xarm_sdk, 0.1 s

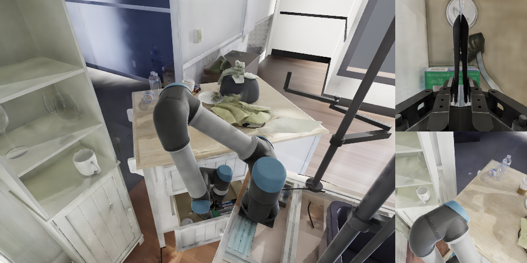R 215 -70 335, 13 0 -99, 65 -75 8, 20. Camera 10 575 1344, 35 -72 -60, -90 -43 0
arm.set_servo_cartesian([214.9, -69.6, 334.7, 175.2, -5.3, 41.3])
arm.set_gripper_position(198)

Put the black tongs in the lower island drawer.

arm.set_servo_cartesian([199.0, -82.6, 286.0, 175.3, -5.2, 41.2])
arm.set_gripper_position(0)
